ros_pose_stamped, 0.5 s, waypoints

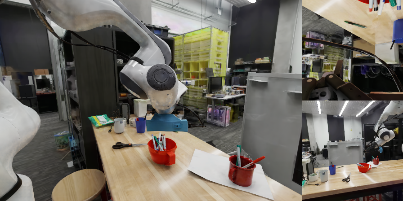R 523 -113 237, 76 35 -55, -43 90 -2, 88. Camera -44 -406 432, 82 54 -20, 54 -84 -1
pose: {position: {x: 0.5226, y: -0.1130, z: 0.2365}, orientation: {x: -0.200, y: 0.856, z: 0.096, w: 0.467}}
gripper: {position: 0.0880}

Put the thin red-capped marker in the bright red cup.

pose: {position: {x: 0.5175, y: -0.1122, z: 0.2352}, orientation: {x: -0.198, y: 0.859, z: 0.107, w: 0.461}}
